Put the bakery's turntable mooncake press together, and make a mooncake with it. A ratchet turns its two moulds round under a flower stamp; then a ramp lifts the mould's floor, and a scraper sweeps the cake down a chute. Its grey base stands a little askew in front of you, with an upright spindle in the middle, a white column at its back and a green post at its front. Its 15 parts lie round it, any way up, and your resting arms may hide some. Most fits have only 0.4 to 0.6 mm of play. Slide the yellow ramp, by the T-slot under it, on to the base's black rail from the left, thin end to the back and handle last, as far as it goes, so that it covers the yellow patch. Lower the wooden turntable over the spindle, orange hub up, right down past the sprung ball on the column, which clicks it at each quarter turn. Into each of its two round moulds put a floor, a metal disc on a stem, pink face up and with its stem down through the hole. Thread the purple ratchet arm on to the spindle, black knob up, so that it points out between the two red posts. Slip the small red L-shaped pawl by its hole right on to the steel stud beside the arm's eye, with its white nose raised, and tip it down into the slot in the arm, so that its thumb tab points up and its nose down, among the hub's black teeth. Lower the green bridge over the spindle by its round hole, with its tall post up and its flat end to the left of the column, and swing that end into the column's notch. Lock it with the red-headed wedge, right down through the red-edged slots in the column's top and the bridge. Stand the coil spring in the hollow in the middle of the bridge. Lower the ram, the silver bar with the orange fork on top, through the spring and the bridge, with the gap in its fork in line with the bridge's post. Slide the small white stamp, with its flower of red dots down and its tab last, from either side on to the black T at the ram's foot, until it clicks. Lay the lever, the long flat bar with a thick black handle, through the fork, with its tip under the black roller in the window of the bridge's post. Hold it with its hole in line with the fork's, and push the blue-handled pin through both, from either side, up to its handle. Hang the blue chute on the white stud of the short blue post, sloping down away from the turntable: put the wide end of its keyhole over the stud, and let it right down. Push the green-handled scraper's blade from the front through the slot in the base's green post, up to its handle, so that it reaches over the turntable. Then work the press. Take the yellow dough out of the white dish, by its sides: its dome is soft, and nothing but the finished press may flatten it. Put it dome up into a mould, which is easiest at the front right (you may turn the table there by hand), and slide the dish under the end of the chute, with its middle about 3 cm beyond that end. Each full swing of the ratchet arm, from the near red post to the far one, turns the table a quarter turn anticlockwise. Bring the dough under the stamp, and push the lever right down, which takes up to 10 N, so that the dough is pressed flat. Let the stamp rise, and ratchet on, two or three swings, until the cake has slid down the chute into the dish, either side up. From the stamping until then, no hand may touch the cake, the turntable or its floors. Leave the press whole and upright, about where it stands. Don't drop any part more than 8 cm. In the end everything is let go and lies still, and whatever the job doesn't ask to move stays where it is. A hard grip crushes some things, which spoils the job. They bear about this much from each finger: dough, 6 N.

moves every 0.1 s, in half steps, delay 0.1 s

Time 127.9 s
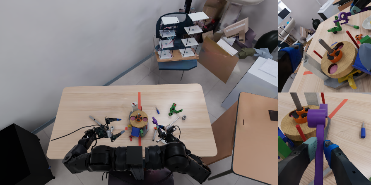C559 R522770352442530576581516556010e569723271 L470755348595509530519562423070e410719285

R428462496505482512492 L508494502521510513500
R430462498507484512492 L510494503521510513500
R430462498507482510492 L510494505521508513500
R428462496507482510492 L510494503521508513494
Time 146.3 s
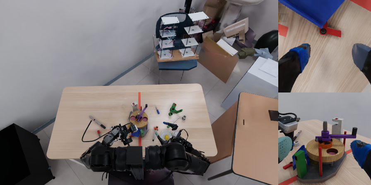C559 R524757345420489559559501580084e571723280 L471796336522597508543497410053e426733292

L504508496
L504504500
L504500502
L504500502
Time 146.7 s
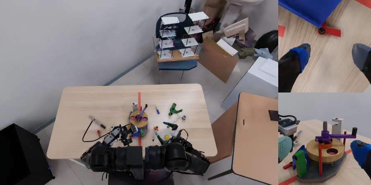C559 R524757345420489559559501580084e571723280 L471797336522597507542497409053e426733292

L504500502
L504500502
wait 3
L506512504500500502500
L510524509500500504500
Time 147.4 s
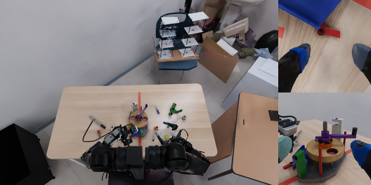C559 R524757345420489559559501580084e571723280 L472798336522597507541497409053e427734292

L508520506
L502516504
L502516504
L504516502
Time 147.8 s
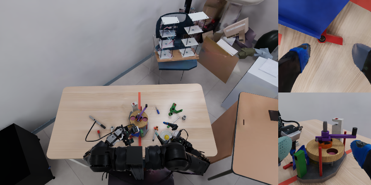C559 R524757345420489559559501580084e571723280 L473802337520598507541498409053e429735294

L502512502
L502512504
L502514504
L502510502
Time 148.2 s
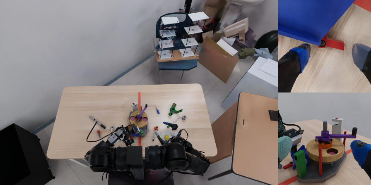C559 R524757345420489559559501580084e571723280 L474804337520598507541498409053e431735294

L500506500
L502504502
L500502502500502502470e495496510
L500500502500500502470e495496510
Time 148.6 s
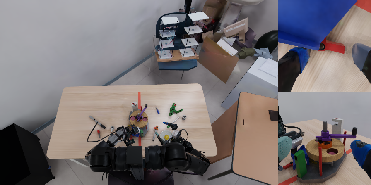C559 R524757345420489559559501580084e571723280 L474806337520598507541498409047e431736295

L498500504502500500483
L494500502502498500488
L494500502500498500488
L496500502500498500488
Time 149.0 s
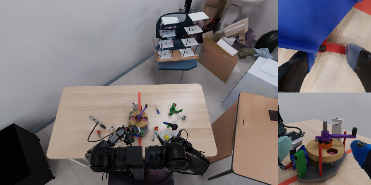C559 R524757345420489559559501580084e571723280 L475806337520598507540498408037e431735296

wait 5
L500470500502502500490
L502440502502504500490
L508446506504504496490
L516446509510510493490
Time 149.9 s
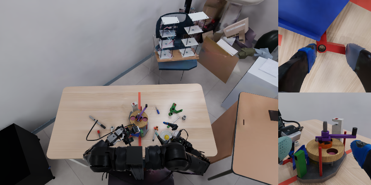C559 R524757345420489559559501580084e571723280 L473800337518598507540499408036e428734295

L523428511517518489490
L535420520521520483490
L543414524523522479490
L545412523523524479490
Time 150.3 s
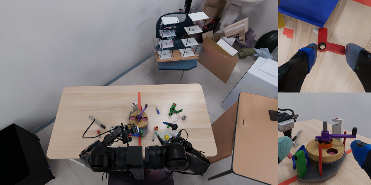C559 R524757345420489559559501580084e571723280 L472790337519597512530506405036e424732295

L537428514519520483490
R486496499486500505491 L528438508519522487490
R470494498469502512491 L517436511521526491490e473472518
R462492492463500516485 L523432515525530487490e471468524
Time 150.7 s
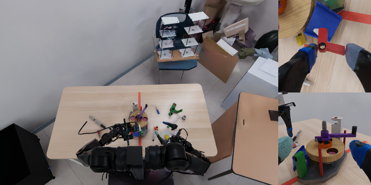C559 R523757346421491561560508579078e571723280 L479777341532592521517516403036e421729296

R463494488461500516489 L523440511525530489490
R463492488463500516485 L524452507525530489490
R463492488463500516490e516482499 L524458507525530489490
R463492490463500516485e516482505 L522470507523530489490e479468517
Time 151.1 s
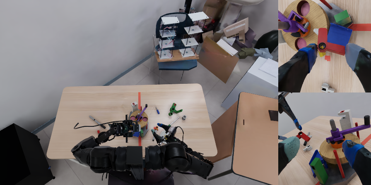C559 R516755346423498564559535573059e573720277 L483766345544585529499533406036e416723299

R461492490463498514489 L522474509523530489490e479466519
R476490497479498509494 L510488505512518497490
R478494495481498509489 L510496503510514497490
R478500495475500509490 L514500503514518495490
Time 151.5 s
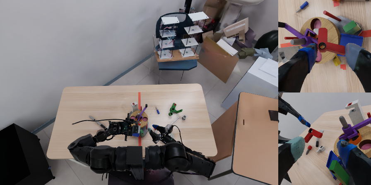C559 R510754345423504563555554563045e575718277 L487761348554577532486546412036e413719301

R474494493479500511495 L512502501512518495490e489478513
R486496493488500505500 L506504498506510496490e489476517
R488500495488500503490 L502502504506508498490
R486500495486500505490 L508502502508510496490
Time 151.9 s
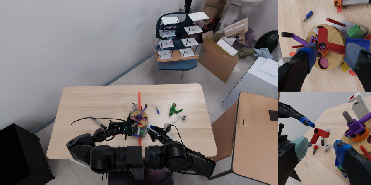C559 R507754345423508563552564556036e575717277 L489761349560573532480553418036e412716303

R484498493484500507494 L508502502508512496490
R484496495484500507500 L508504502508512496490
R484498495486500507500 L508502504508510496490
R488498495492498504500 L504502502504506498490
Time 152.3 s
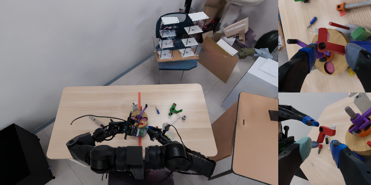C559 R504753345423511562549572548028e575717277 L491761350564569532475559423036e412715303

R494500496 Le500492508
hold
hold
hold
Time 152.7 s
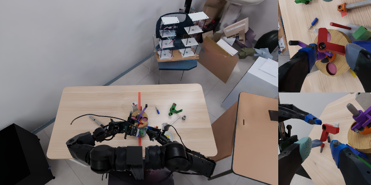C559 R503753344422512561548574547028e575718277 L491761350565569532474560425036e411715304

hold
R489508509502502508500
R481512519503504514500
R479512523503504514500
R479502521501502510500
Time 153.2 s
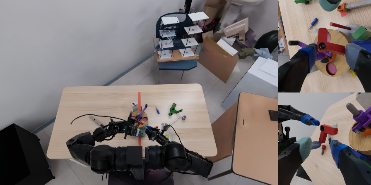C559 R501755346422508562545576547028e572721278 L491761350565569532474560425036e411715304

R483498517
R485498513
R487500511
R487500511
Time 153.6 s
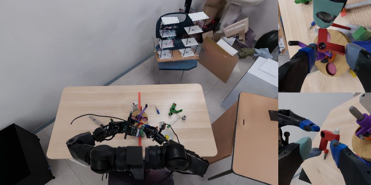C559 R498755349422505562543577547028e569724279 L491761350565569532474560425036e411715304

R487500511
R491500510
R494500508
R496502506
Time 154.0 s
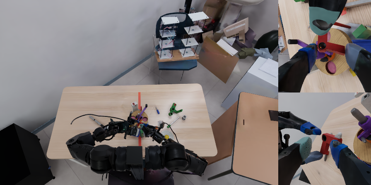C559 R496755350422504562542577548028e568725280 L491761350564569532474560424036e411715304

R498504504500502498473 L502498498
R498504502500502498473 L502498498
R498500500500500500487
hold
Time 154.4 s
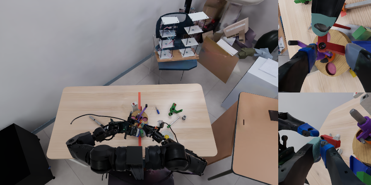C559 R496755351422505563543577547000e568726280 L491761350565569532474560424036e411714304

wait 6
R500500500500500500527
R500500500500500500527
R500500500500500500519
L502500498
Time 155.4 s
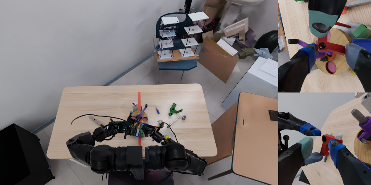C559 R496755351422504562542577547025e568726280 L491761351564569533474560424036e411714304

R502504502 L504500496
R502504502 L502498496
R502504502 L502498496
R502504502 L504498498
L504498496
L502500496
L502498498
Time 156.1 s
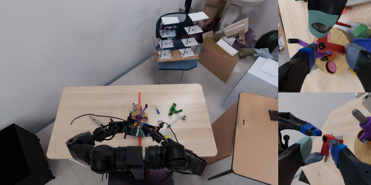C559 R496755351422504562542577548027e568726280 L491761351564569533474560425036e411714304

L504498498
L504498498
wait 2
R513498489498500496500 L502498496496498494490
R523496481498500494500 L502496496495496488490
R525494477498500494500 L500496500495494488490
R519498485 L494500506498494496490
R515498487498500496500 L491502512502494500490
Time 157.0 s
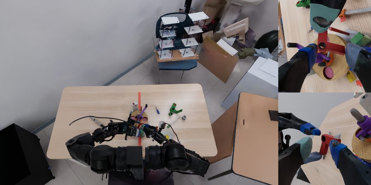C559 R499754348422507563545575548027e571723279 L493761349569565530479559422036e411715303

R511494485 L489502511502494502490
R509488482500498500500 L485506513502494506490
R509488484 L485508515504494506490
R509488484500496500500 L487506511502496504490
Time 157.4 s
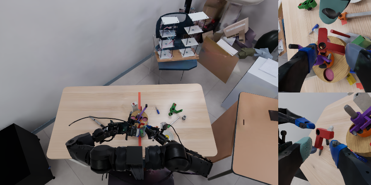C559 R502755347423512563549574546027e573720278 L493760348570564531480559422036e411715303

R507488484 L492504508
R503490488 L494504506
R498490492 L496502502
R496488494 L498502502
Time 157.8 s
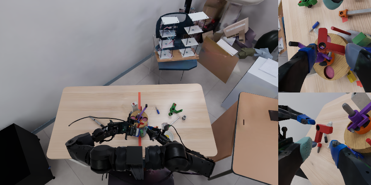C559 R504755345423514562550573546027e575718278 L492760349569565532481559422036e411714303

R496488494
R496490494
R496490496
R496492498
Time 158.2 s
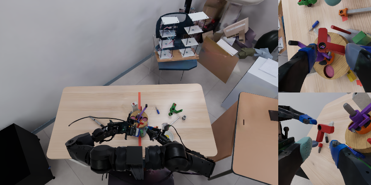C559 R504755345423513562549574546027e575718277 L492761350569565532481559422036e411714303

R498494498
hold
hold
hold
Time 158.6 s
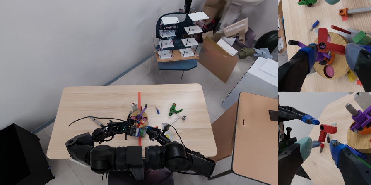C559 R503754344422512562548574547027e575718277 L492761350569565532481559422036e411714303

hold
R487502509498502496500
R477504517496502492500
R475500517498502494500
R477496517
R479498515
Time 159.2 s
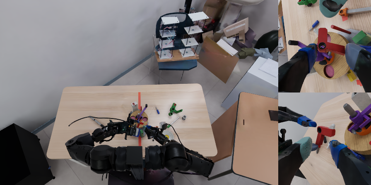C559 R501755347424517563553573544027e573720278 L492761350569565532481559422036e411714303

R481498515
R485500513
R487502511
R485502511
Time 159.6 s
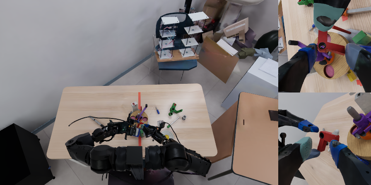C559 R498754349424516563552573545027e571722279 L492761350569565532481559422036e411714303

R487502509e484516497
R492502508e486514495
R496502506
R496504500500498500473
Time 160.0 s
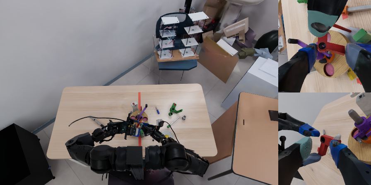C559 R496754351424515563552573545027e570724279 L491761350568566533480559422036e411714303

R496504500500498500473 L502498498
R498502500500500498487
hold
hold
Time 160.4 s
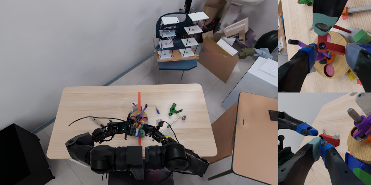C559 R496755351424516563552573545000e569724279 L491761350569565532480559422036e411714303

hold
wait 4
R498500502500500500527
R498500502500500500527
R500500500500500500519
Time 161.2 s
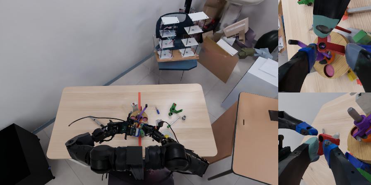C559 R496755351424516563552573545016e569724279 L491761350568565533480559422036e411714303

L502498498
R502504500 L502498498
R502504502 L502498498
R502504500 L502498498
R502502500
R502502500 L502498498
R502502502
hold
R513500491
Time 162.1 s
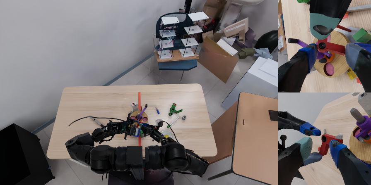C559 R495754350423515562551573545026e569724279 L491761350568566533480559422036e411714303

R523498483
R523498477
R511498483
R507494484 L496504506
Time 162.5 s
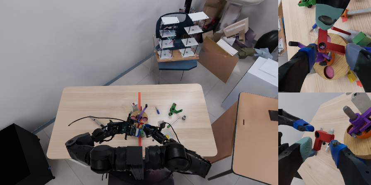C559 R499756349425518564554572544027e571722278 L492760349570565531480559422036e411714303

R507488486 L496504504
R507488484 L498504504
R507490484 L498502502
R507490484
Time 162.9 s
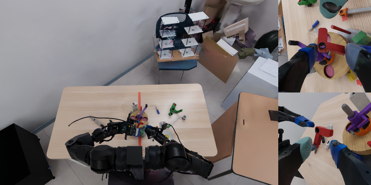C559 R502755347425518564554572544027e573720277 L492760350569565532480559422036e411714303

R507490484
R503490488
R498490492e499500490
R494490496e497502490
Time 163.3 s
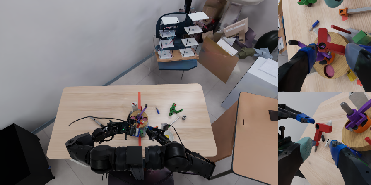C559 R504755345425518564554571544027e574718276 L492761350569565532480559422036e411714303

R492492494502498506500
R490492493502496506500
R492492496
R496494498
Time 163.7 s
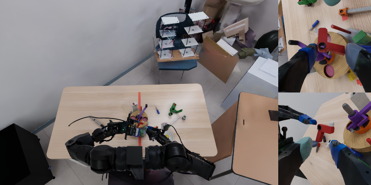C559 R503754345424516563553572545027e574718275 L492761350569565532480559422036e411714303

R498494500
R498498498
hold
L500490502500510492490
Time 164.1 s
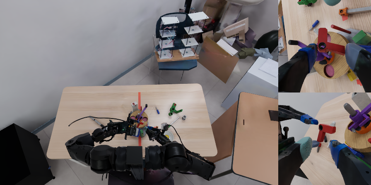C559 R503754345424516563552572545027e574718275 L492761350569565532480559422036e411714303

L500478502501522482490
L493474510501524482490
L491476514501522482490
L493476512501524480490
